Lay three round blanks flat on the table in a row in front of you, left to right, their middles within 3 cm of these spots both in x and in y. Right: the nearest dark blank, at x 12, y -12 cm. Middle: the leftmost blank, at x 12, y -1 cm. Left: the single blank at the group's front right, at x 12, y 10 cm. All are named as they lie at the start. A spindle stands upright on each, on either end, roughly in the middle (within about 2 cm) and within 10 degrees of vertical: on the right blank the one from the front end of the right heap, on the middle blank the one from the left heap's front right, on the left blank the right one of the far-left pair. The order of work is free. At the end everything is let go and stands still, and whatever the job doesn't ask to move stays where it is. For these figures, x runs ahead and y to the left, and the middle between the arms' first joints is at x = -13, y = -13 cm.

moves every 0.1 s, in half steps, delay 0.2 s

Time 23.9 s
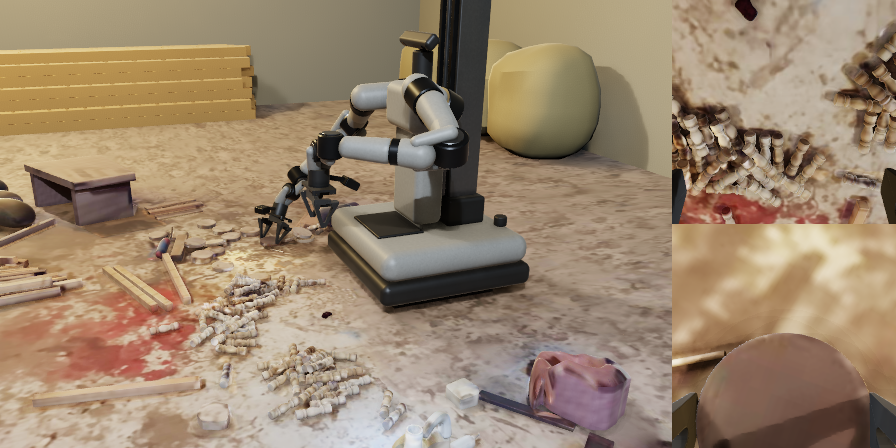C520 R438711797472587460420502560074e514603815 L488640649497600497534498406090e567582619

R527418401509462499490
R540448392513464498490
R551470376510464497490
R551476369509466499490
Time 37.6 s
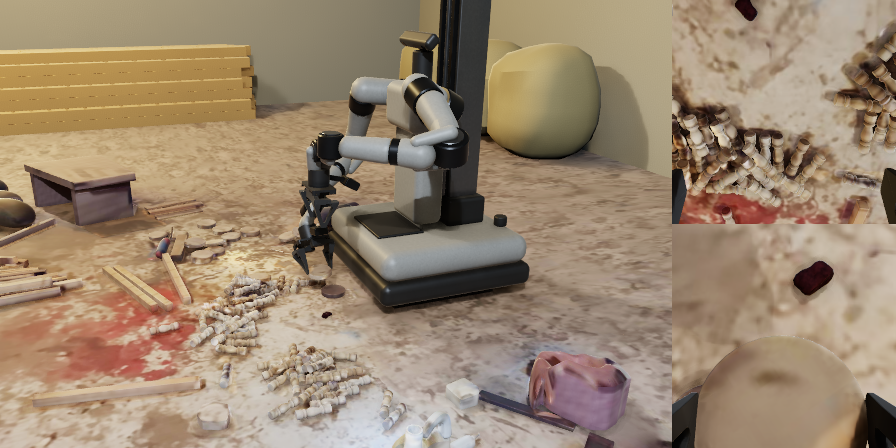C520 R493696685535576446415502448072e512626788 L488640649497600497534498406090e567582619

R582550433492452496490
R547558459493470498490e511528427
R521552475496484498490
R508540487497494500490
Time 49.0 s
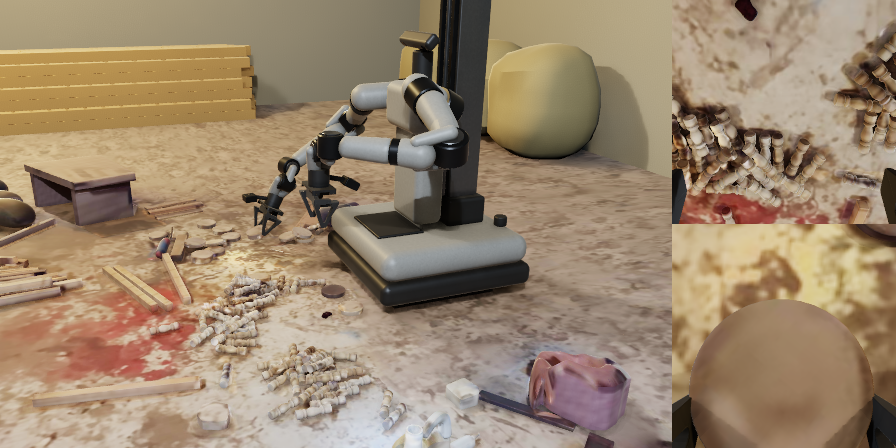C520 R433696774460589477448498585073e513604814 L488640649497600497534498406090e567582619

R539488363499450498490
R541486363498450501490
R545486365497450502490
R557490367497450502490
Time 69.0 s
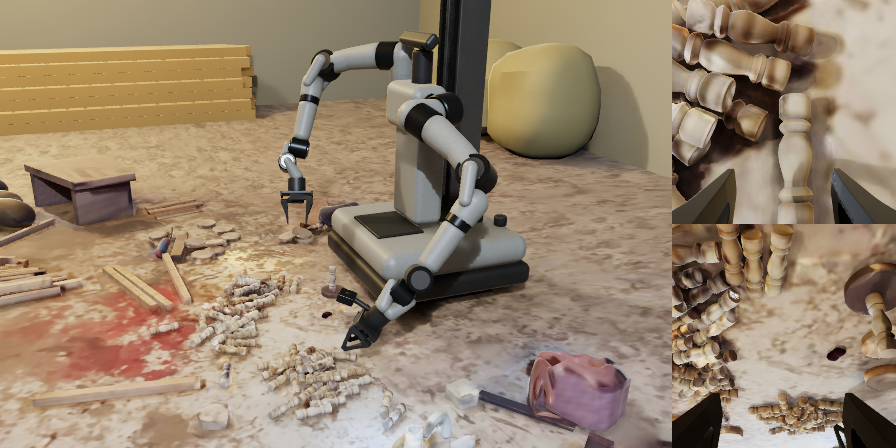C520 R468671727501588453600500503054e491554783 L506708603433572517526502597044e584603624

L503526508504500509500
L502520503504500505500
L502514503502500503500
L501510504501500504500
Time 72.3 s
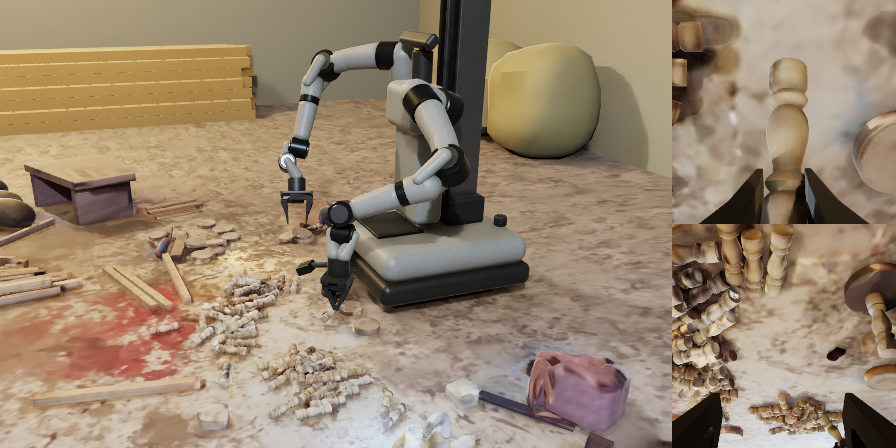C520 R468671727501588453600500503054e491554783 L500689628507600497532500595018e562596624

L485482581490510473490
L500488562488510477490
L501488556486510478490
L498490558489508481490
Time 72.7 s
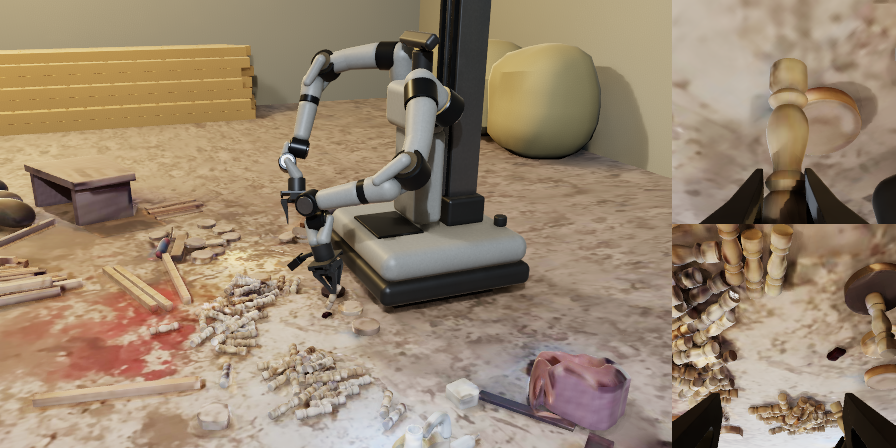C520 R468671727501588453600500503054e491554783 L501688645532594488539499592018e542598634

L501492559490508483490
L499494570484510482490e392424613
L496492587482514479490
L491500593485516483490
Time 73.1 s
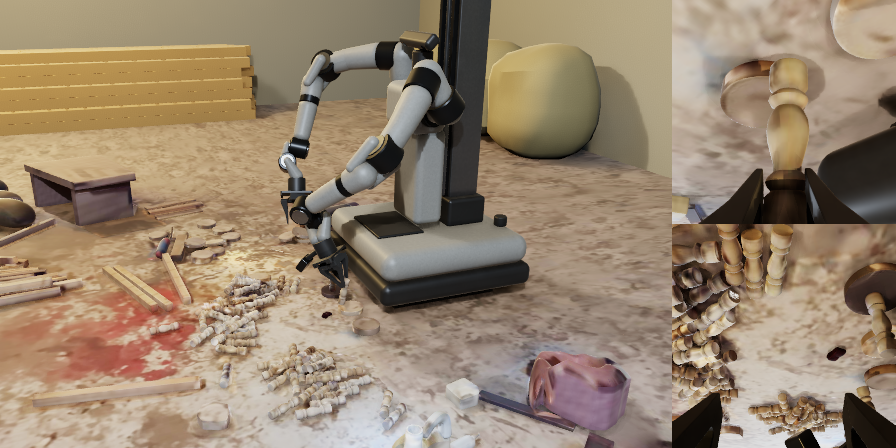C520 R468671727501588453600500503054e491554783 L508690657549585478543499590018e526591649

L502512585491514487490e458512612
L504522539492508493490
L501530522
L503524508
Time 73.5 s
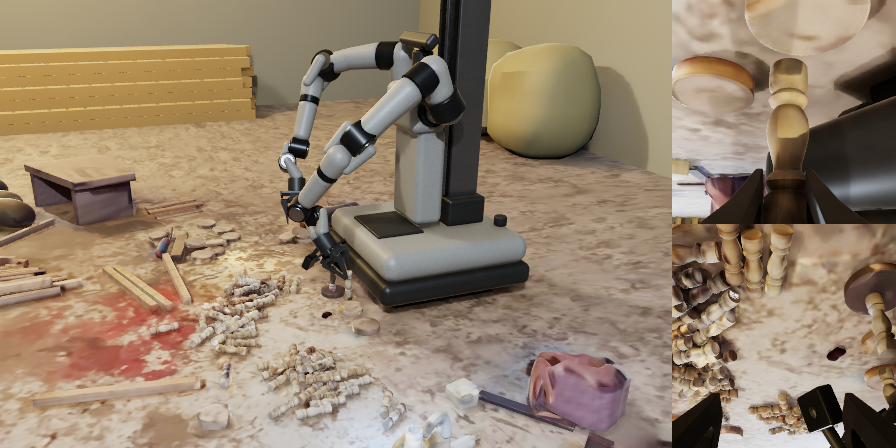C520 R468671727501588453600500503054e491554783 L509692672555577468550500586018e515589669

L502516503e496504525
L497506502e495496524
L491500504
L486496501
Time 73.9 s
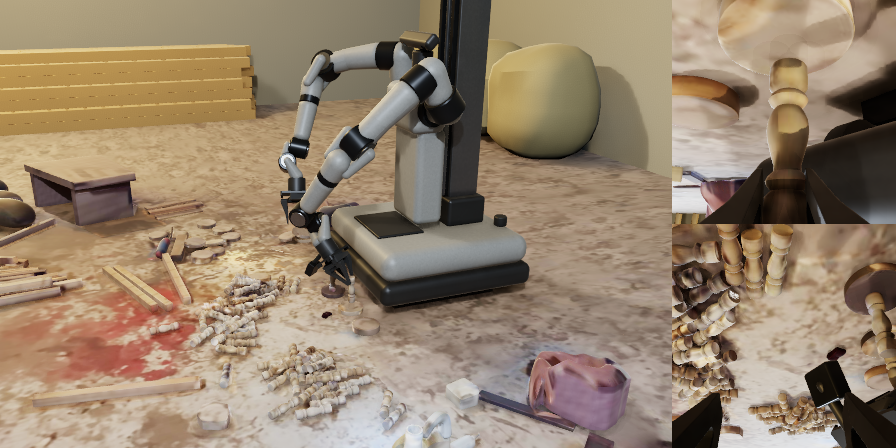C520 R468671727501588453600500503054e491554783 L512696673557576468550499586018e515593673

L489496495
L489496495
L490496497
L492498499
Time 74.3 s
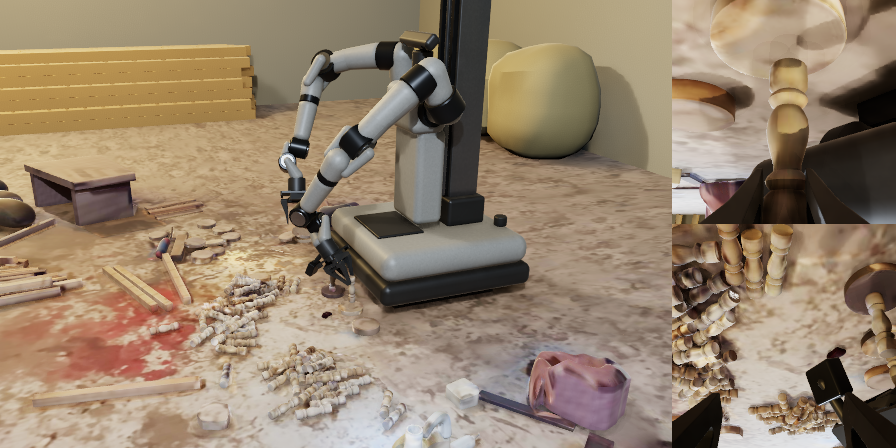C520 R468671727501588453600500503054e491554783 L511696673556576468550500586018e515592674

L494498499
hold
hold
hold
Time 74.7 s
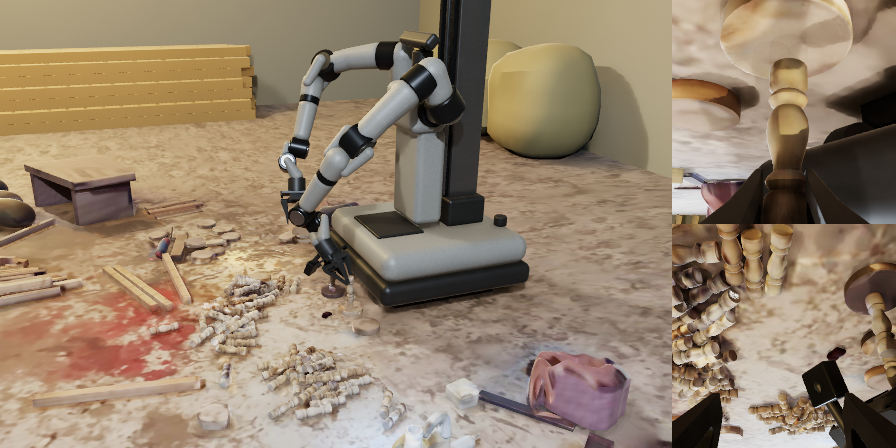C520 R468671727501588453600500503054e491554783 L510696673555577467550500586018e514592674

hold
L502504499
L502510499
L504514499
L508518501
L508518504
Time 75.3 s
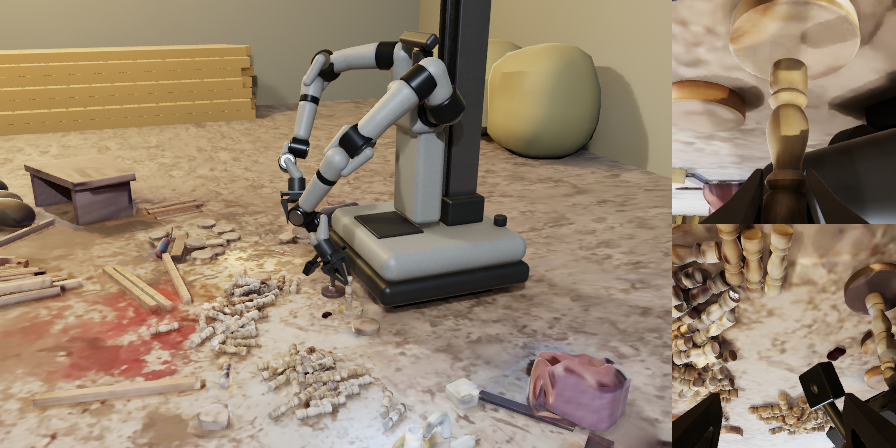C520 R468671727501588453600500503054e491554783 L509696672555577467550501587019e515593675

L506516501
L506512501
L507510502
L505506504
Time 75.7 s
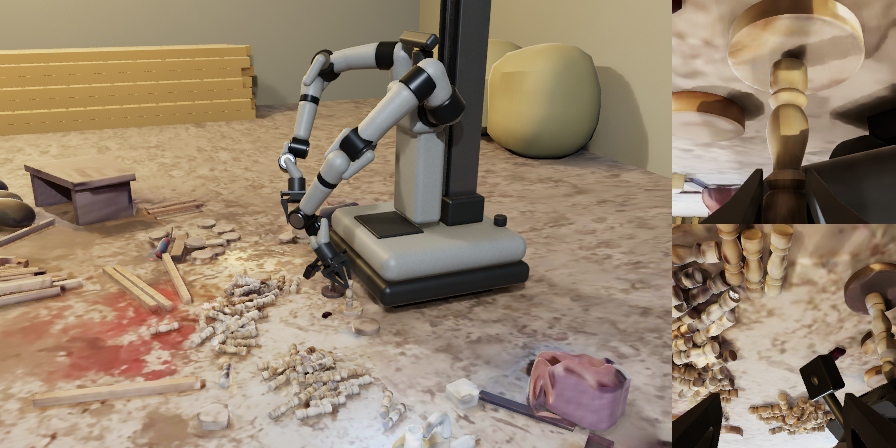C520 R468671727501588453600500503054e491554783 L510699672555577467550501587019e515594675

L504504502
L504504502
L504504502
L505504504
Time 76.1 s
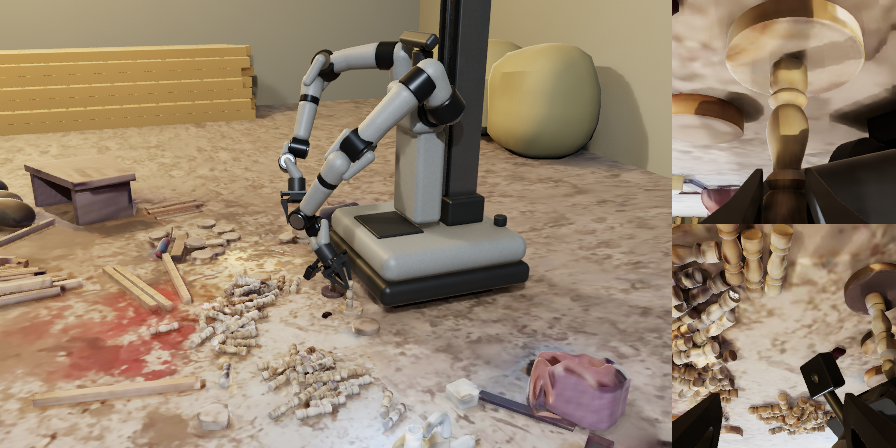C520 R468671727501588453600500503054e491554783 L510699672555577467550501587019e515595676

L504504502
L505504504
L504504502
L505504504502500499538
L504504502502500499538
L504502502500500497529
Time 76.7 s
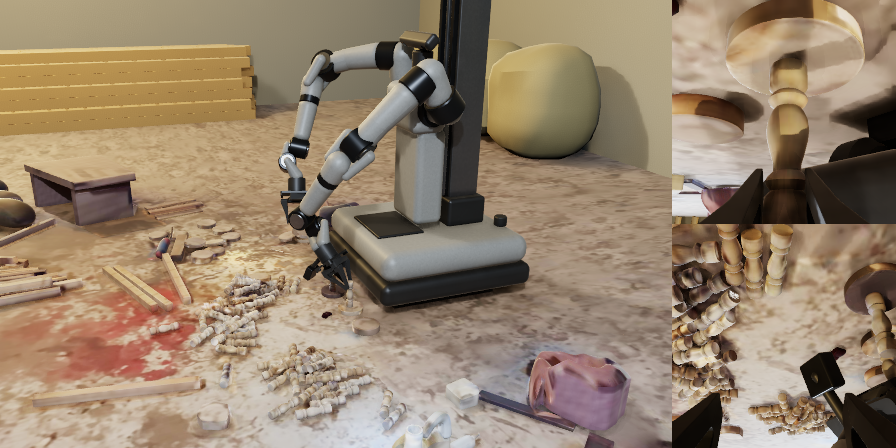C520 R468671727502588453600500503054e491554783 L510700672555577467550501587027e515595676

L499498498500500500508
L502498499
L503498498
L499498496
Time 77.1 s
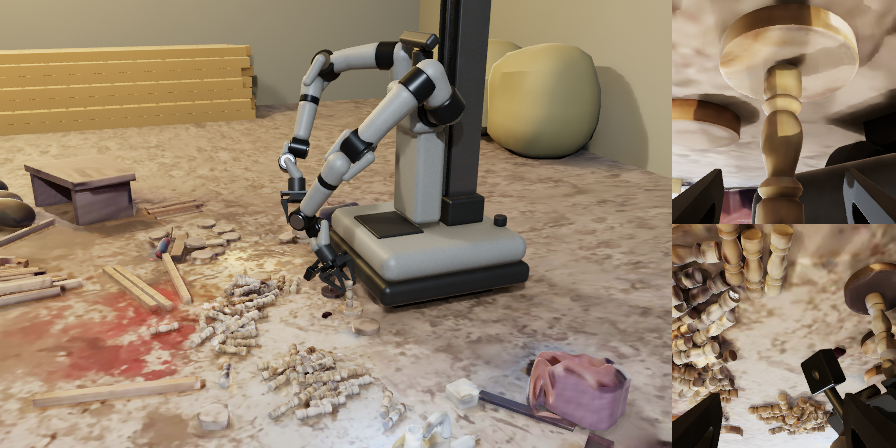C520 R468671727502588453600500503054e491554783 L511700673556577468550500587055e515595676

L498498497
hold
hold
hold
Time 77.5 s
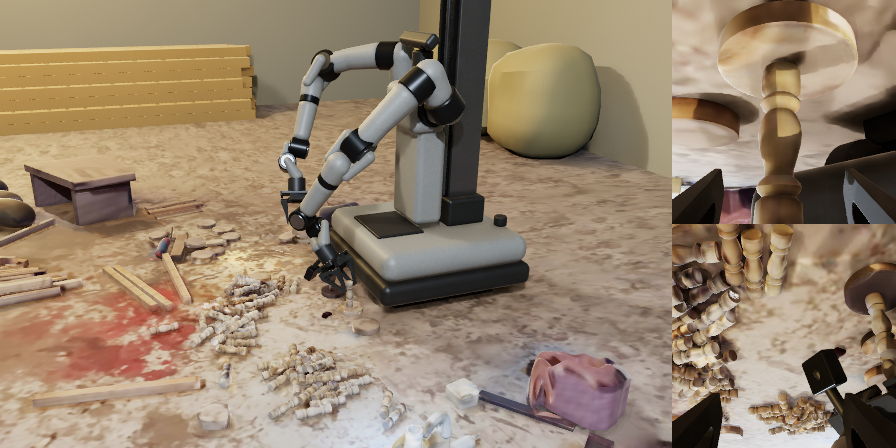C520 R468671727502588453600500503054e491554783 L510700672555577468550500587055e515595676

L497494502
L494490505497500500500
L490482507
L487478509
L479470513
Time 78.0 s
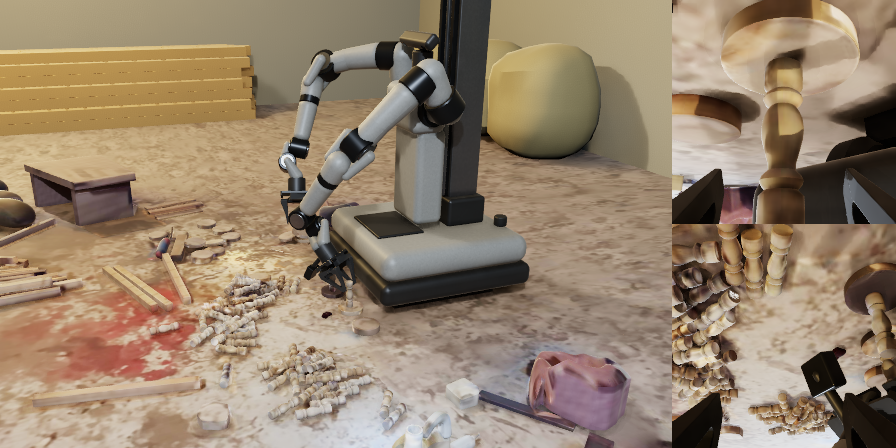C520 R468671727502588453600500503054e491554783 L510699673556576467550501587055e515594676

L477464517
L478456497506488508500
L479450471509476516500
L492462411507460527500
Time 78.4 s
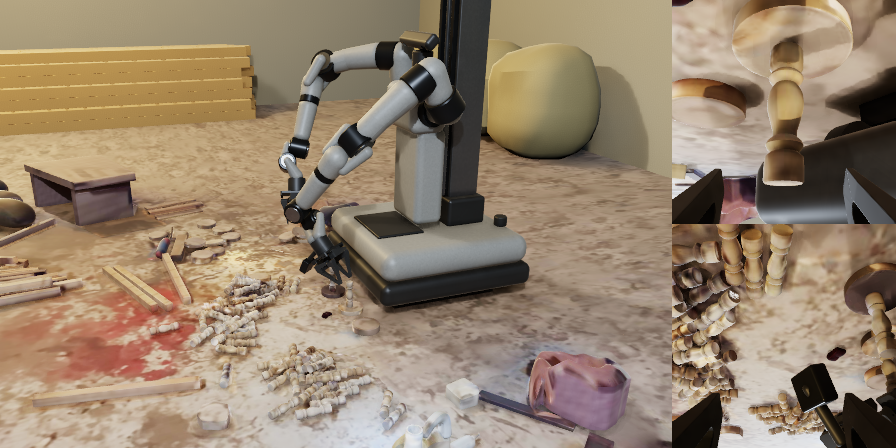C520 R468671727502588453600500503054e491554783 L507692676555578471548499588055e515588672

L508480378505450534500e542418381
L526492370505444534500
L531500369503446535500
L532504378502446536500
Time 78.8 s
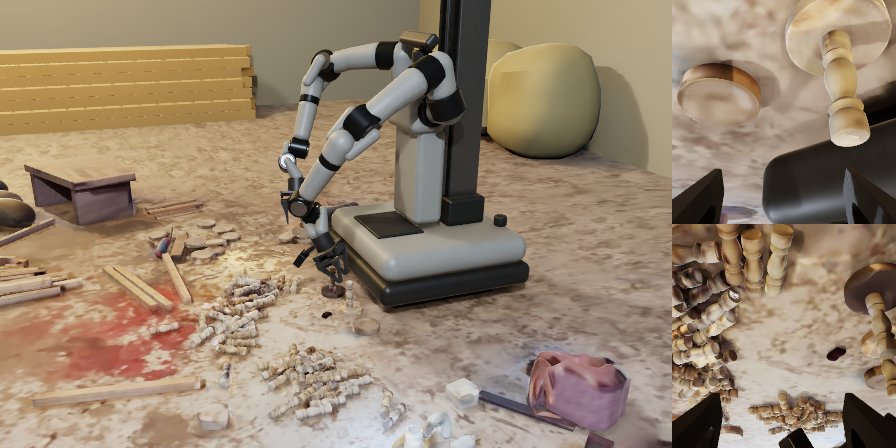C520 R468671727502588453600500503054e491554783 L506688657542590491518501598055e521575655

L535506378499444536500e598476404
L538508378495444534500e602488413
L542514375492444533500
L549518377488444528500
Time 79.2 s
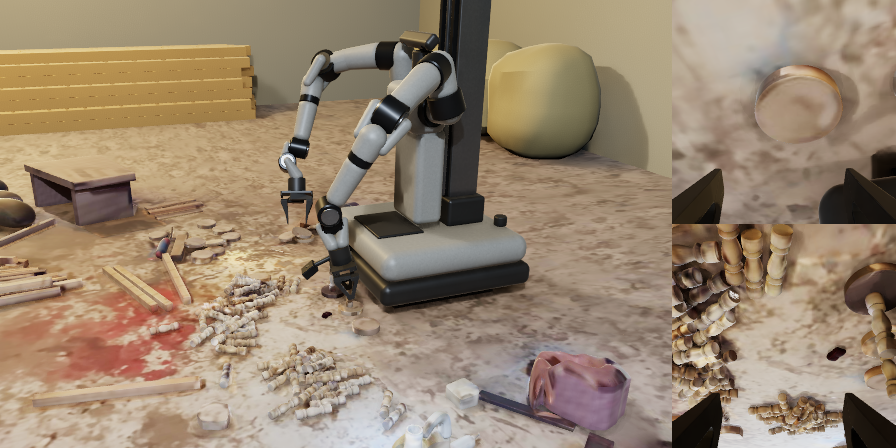C520 R468671727502588453600500503054e491554783 L510688633516599503479500598055e537567637

L540516379487444529500
L538516378484444529494e571516465
L538516373482444526494e566524469
L553520369478444521493
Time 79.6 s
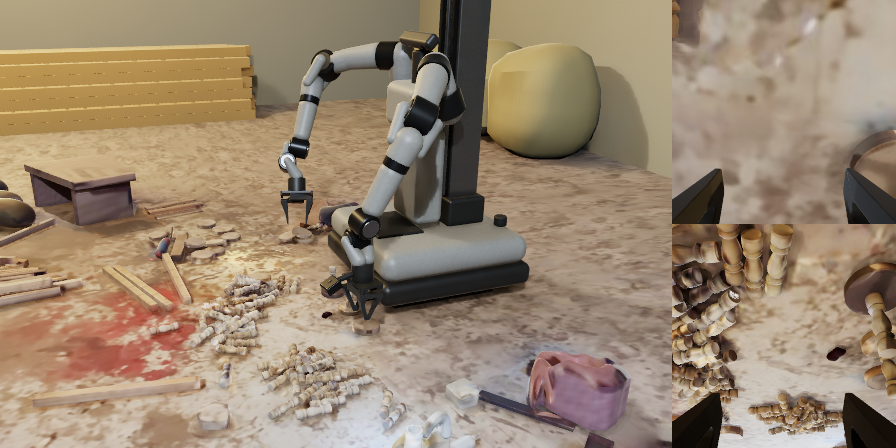C520 R468671727502588453600500503054e491554783 L516691609493600496444500583052e552568628

L559524370476442518500
L551522376475444516495
L542520378472444516500e528554487
L541528391469448512500e521566492
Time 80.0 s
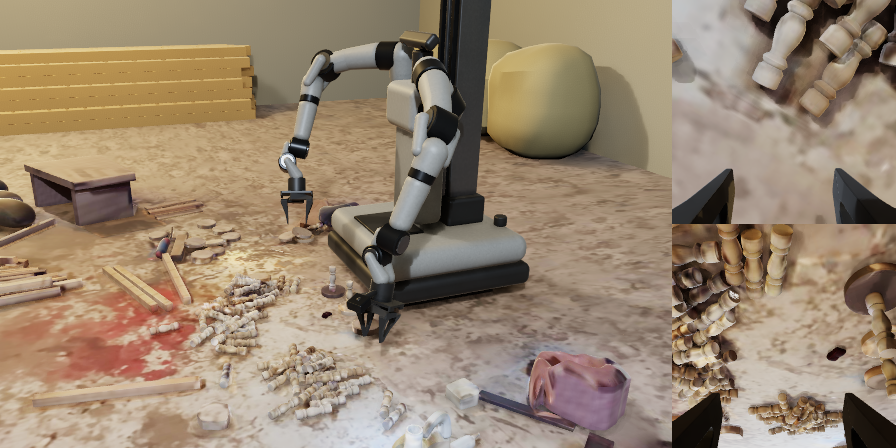C520 R468671727502588453600500503054e491554783 L524693582483595473416500555044e561574624

L557540402470452507500
L552552439478468501500
L519550471481482504500
L498544501488494504500e503556508
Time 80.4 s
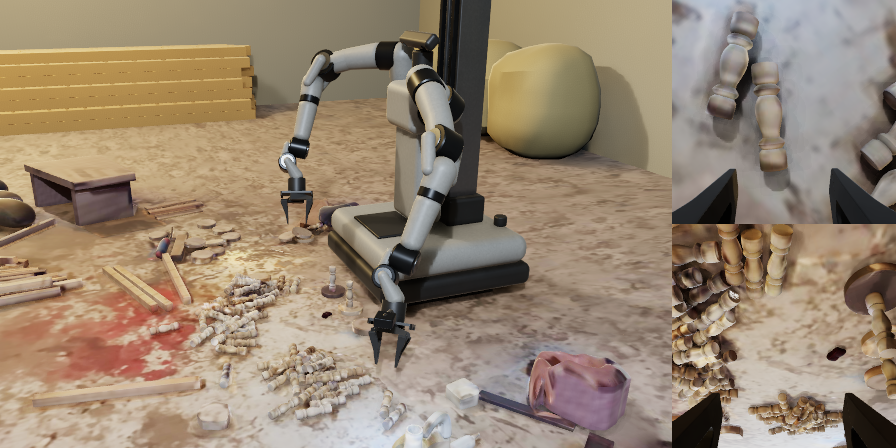C520 R468671727502588453600500503054e491554783 L532698560488585448403501524042e562585623

L500538510493498500500e511544505
L518526507
L521516505
L509504499
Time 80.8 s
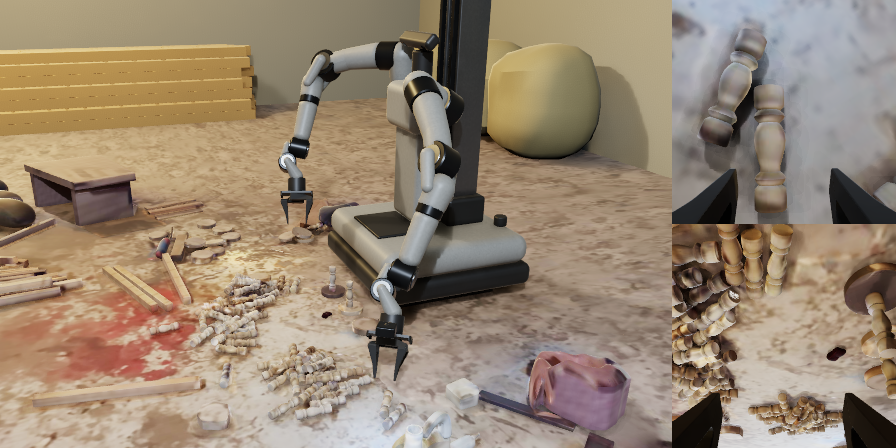C520 R468671727502588453600500503054e491554783 L530704561487581443402500522042e562593625

L503500498
L503502498
L503502498
L503500498
hold
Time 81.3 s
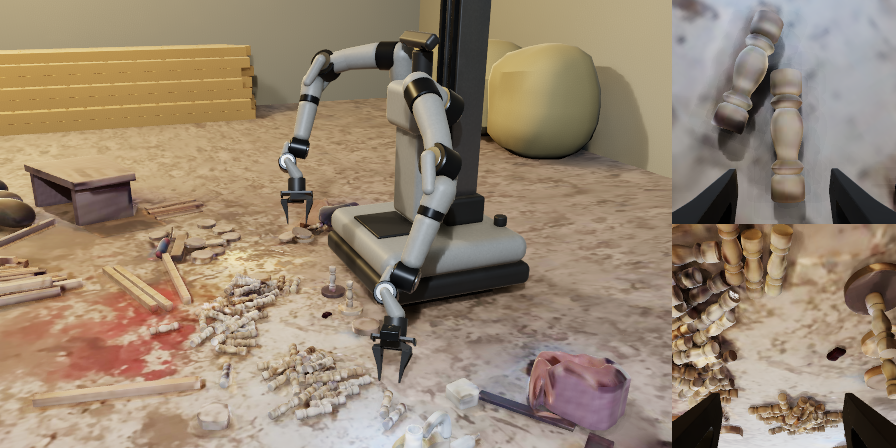C520 R468671727502588453600500503054e491554783 L531704560488581443402500521042e562594625

hold
L498508501497500502500
L497516502494500502500
L498534507490500503500
L498546511487500502500
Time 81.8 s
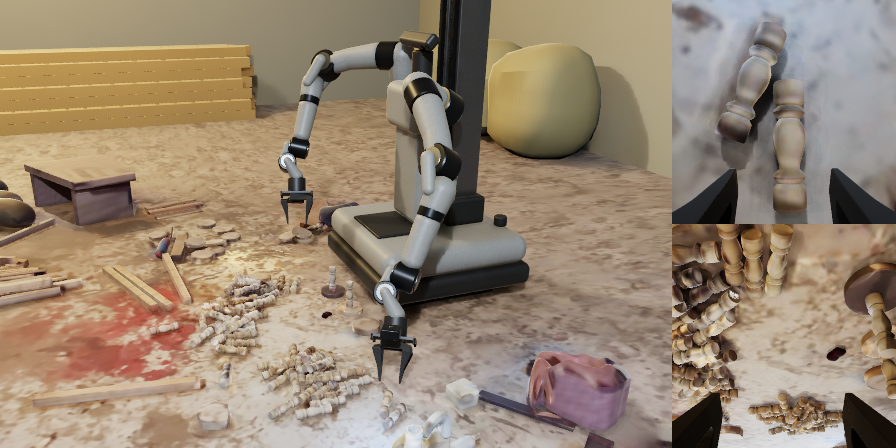C520 R468671727502588453600500503054e491554783 L530704559488579440402500521042e562596626

L497548517490500503500
L497544517492502503500
L497530510492502503500e497538517
L502524506494500502500e501530514
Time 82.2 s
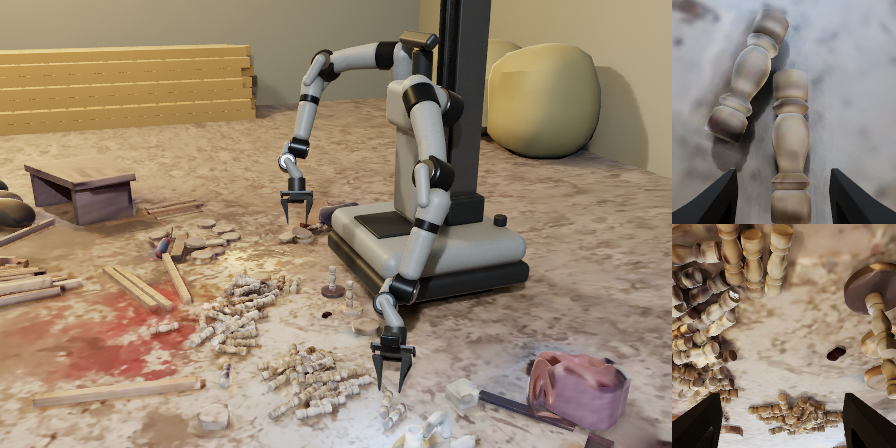C520 R468671727502588453600500503054e491554783 L530712560487573433402501520042e559604629

L506520508
L504520509497500500500
L501512504
L499510506
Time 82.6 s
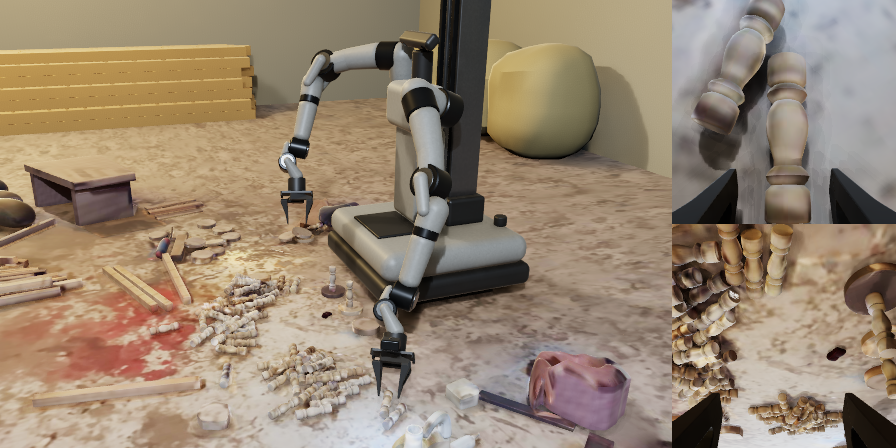C520 R468671727502588453600500503054e491554783 L530715561486570430402501520042e558609632

L501508504500502500467
L501506502498502501467
L500504503501500502481
L501504504501500502491
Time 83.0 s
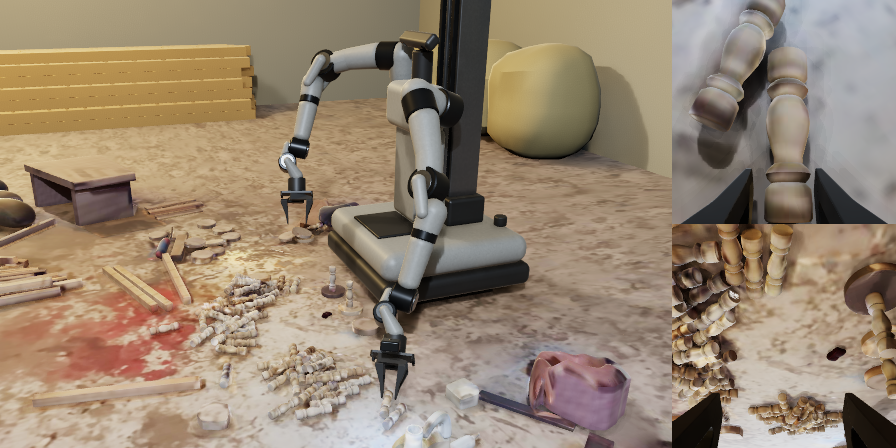C520 R468671727502588453600500503054e491554783 L530715561486569429402501520018e557610633

L500504503501500502491
L501504504502500499491
L501504504
L500504503
L498502504
L501504504
hold
L500494500
L498488501
L497474500503502500490
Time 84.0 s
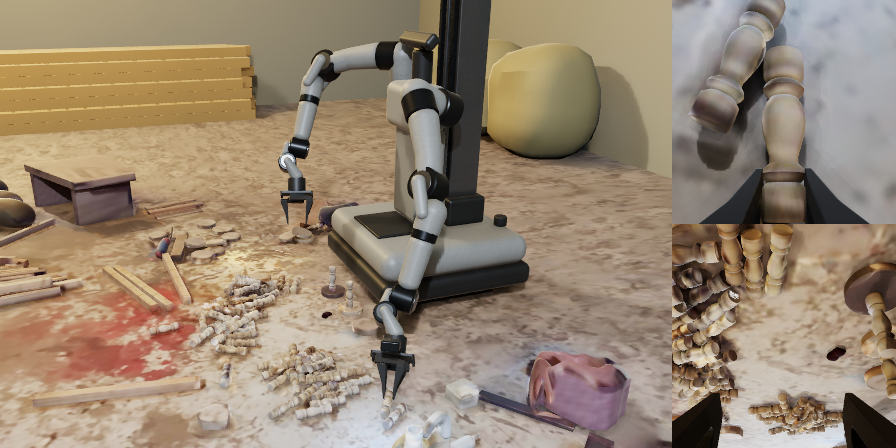C520 R468671727502588453600500503054e491554783 L530715561486569429402501520018e558609632

L499460496
L502436489503502500490
L502422489506504498490
L492420513518522494490
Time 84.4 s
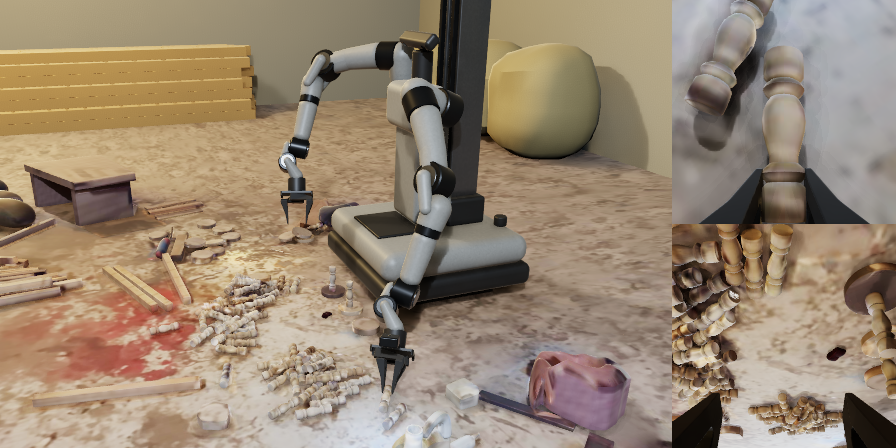C520 R468671727502588453600500503054e491554783 L530711564484572433403500523018e562602628

L484424539527538490490
L479438553531546488490
L476448552529550486490
L472460560529550482490
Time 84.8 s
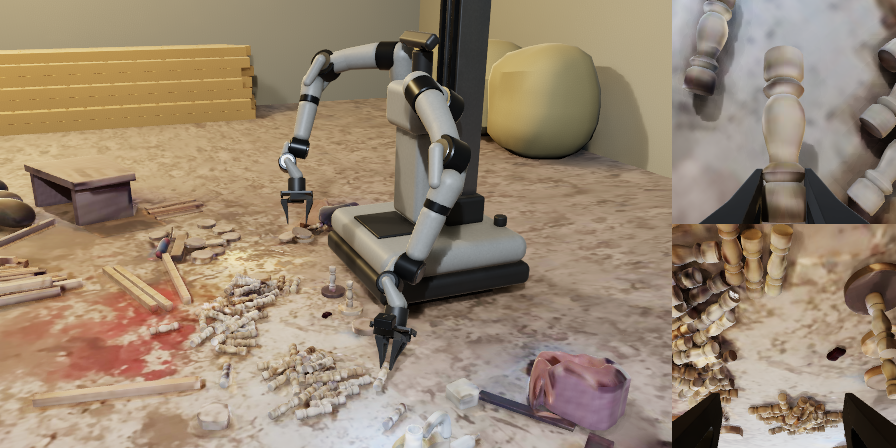C520 R468671727502588453600500503054e491554783 L528700573478585453410501544018e568585622

L471466568527550480490
L470468567525552480490
L473468564524552475490
L471470566522552472490
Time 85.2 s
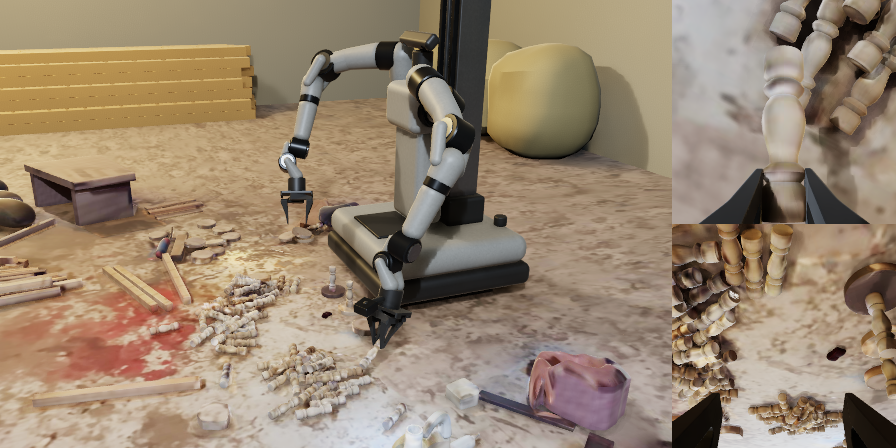C520 R468671727502588453600500503054e491554783 L524694587480596481433501574018e567575622

L467470566517552473490
L472472567514552468490
L477474571511550465490
L475478578510548463490
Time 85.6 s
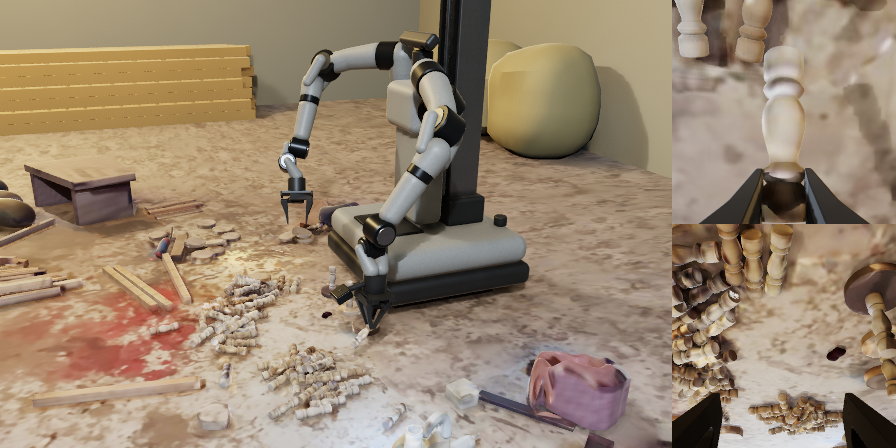C520 R468671727502588453600500503054e491554783 L521689602501600500465500594018e560572624

L476480582508548460490
L483488589503546456490
L488492595500542456490
L495500602496540451490
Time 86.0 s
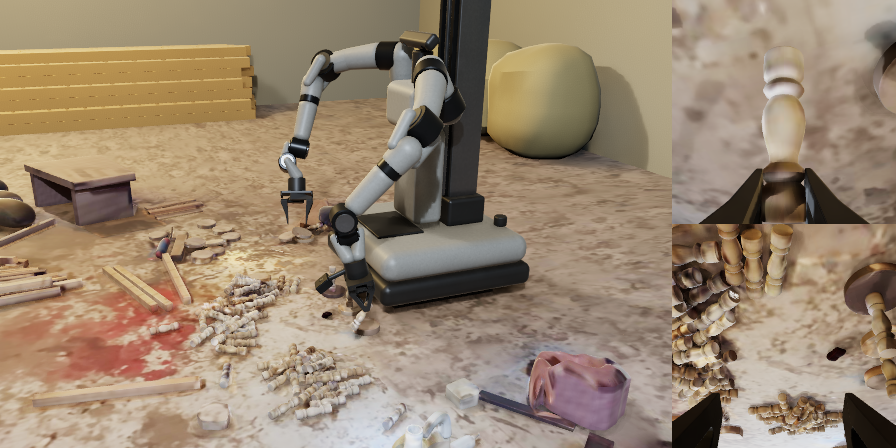C520 R468671727502588453600500503054e491554783 L519686619532595502497499600018e546574629

L499504604493536450490
L504518594495528459490e416552586
L507524577495522469490e432544584
L499526540497510485490
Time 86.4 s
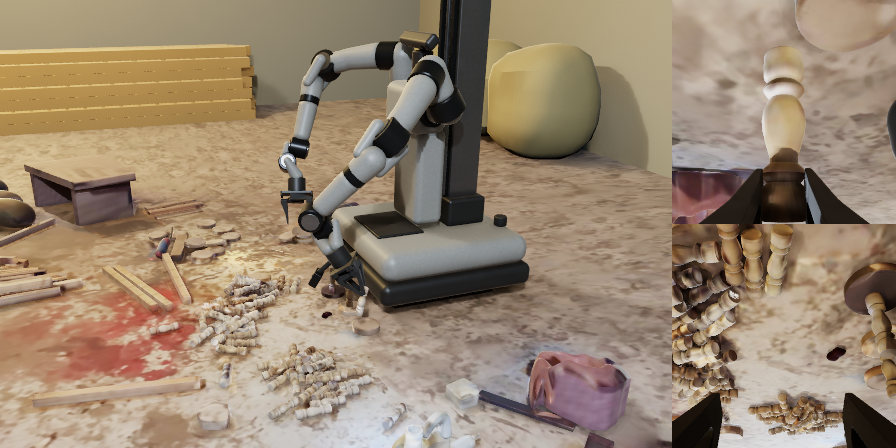C520 R468671727502588453600500503054e491554783 L520686638560579486523500597018e531583641

L497532520499504496490
L508530504
L507520500e486504525
L500510503e487494522
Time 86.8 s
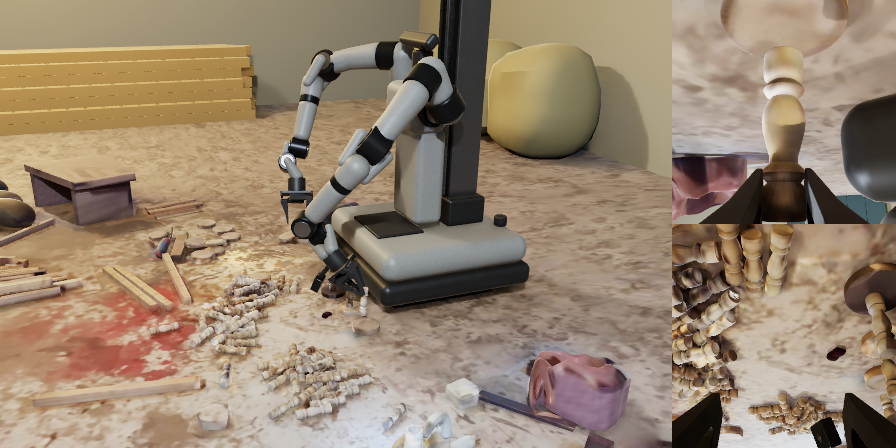C520 R468671727502588453600500503054e491554783 L521691644565574482527500596018e524589651

L487500502
L483498497
L491500494
L492500496
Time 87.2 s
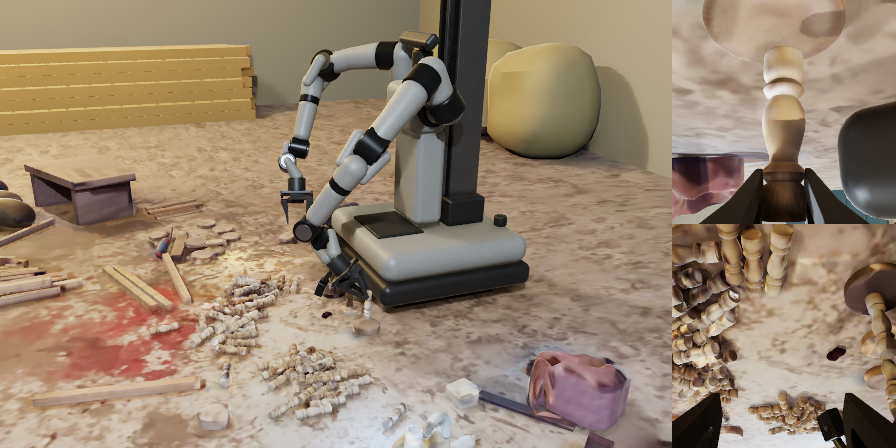C520 R468671727502588453600500503054e491554783 L522693645566573482527499596018e523590653

L493498498
L495498496
hold
hold
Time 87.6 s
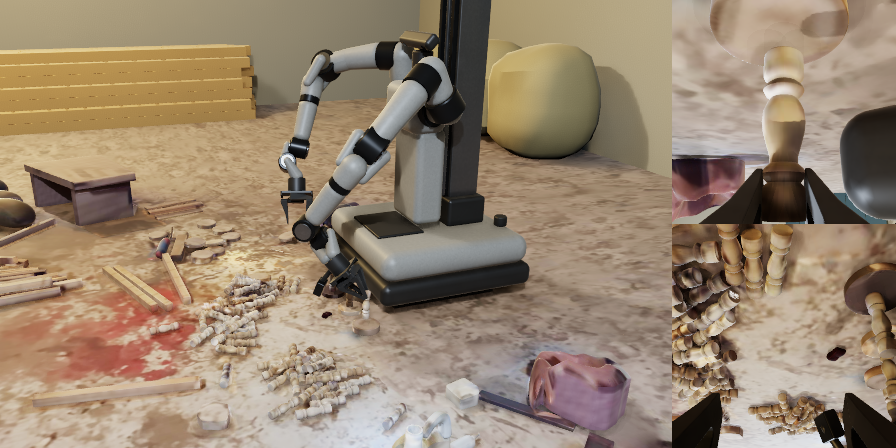C520 R468671727502588453600500503054e491554783 L521693644565574482527500596018e522590653

hold
L502506499
L502510499
L506516501
L506522505e492512523
